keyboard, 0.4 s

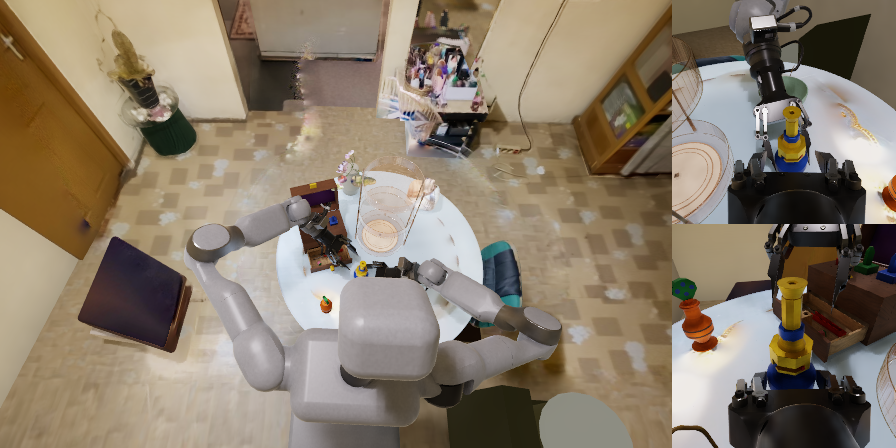R 97 1300 483, -81 56 18, 22 0 98, 58. L 67 1216 504, 67 63 -38, -50 1 -87, 63. Camera 1331, 0 88 48, 100 0 0

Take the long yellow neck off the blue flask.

R> x41 L> d16 f14 s11 q1
